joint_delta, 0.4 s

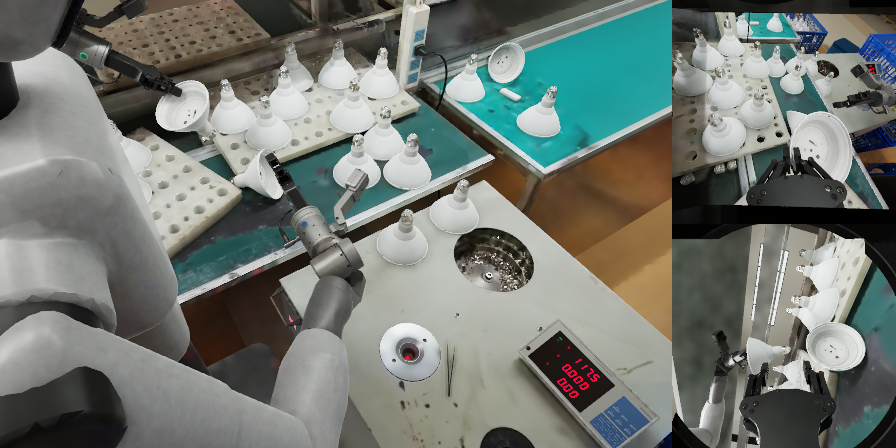R joints 25 11 -61 -72 91 31 28, 329 222 218, 3 100 4, 26 3 -96, 53. L joints 68 29 -74 -118 -49 39 -60, 220 457 299, 73 -35 -58, -25 -94 25, 6. Camera 114 -396 811, 32 56 -77, 87 -50 0

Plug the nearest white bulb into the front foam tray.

R528491444444362424375501 L581536434616486640480494
